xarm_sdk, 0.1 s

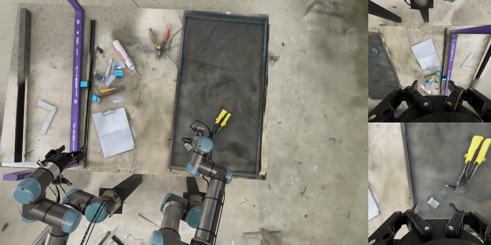R 423 -238 131, 3 17 -98, -17 -97 -17, 88. L 368 337 423, 47 0 -88, 1 100 1, 88. Camera 432 -188 1393, 8 0 -100, 5 -100 0
right.set_servo_cartesian([422.7, -237.6, 131.1, -170.0, 0.2, -10.0])
right.set_gripper_position(850)
left.set_servo_cartesian([368.2, 336.7, 422.7, 179.6, 27.8, 179.0])
left.set_gripper_position(850)

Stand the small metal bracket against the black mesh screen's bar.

right.set_servo_cartesian([412.9, -220.3, 100.1, -170.1, 0.2, 7.5])
